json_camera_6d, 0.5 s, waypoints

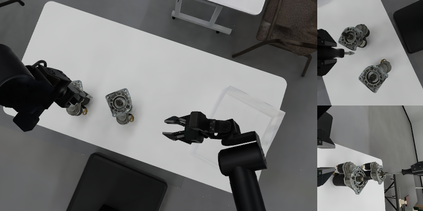R 32 77 867, -86 0 51, 16 -95 27, 35. L -252 -37 787, 12 2 99, -74 -67 10, 23. Camera 1156, 0 -10 -99
{"right": {"position": [0.032, 0.077, 0.867], "rotation": [-0.483, -0.310, -0.819, 0.159, -0.951, 0.266], "gripper": 0.035}, "left": {"position": [-0.252, -0.037, 0.787], "rotation": [-0.666, 0.743, 0.067, -0.736, -0.669, 0.104], "gripper": 0.023}}

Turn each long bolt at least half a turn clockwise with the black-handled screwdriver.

{"right": {"position": [0.032, 0.077, 0.867], "rotation": [-0.485, -0.310, -0.818, 0.160, -0.951, 0.265], "gripper": 0.035}, "left": {"position": [-0.179, -0.060, 0.783], "rotation": [0.439, 0.898, -0.029, -0.898, 0.440, 0.021], "gripper": 0.000}}
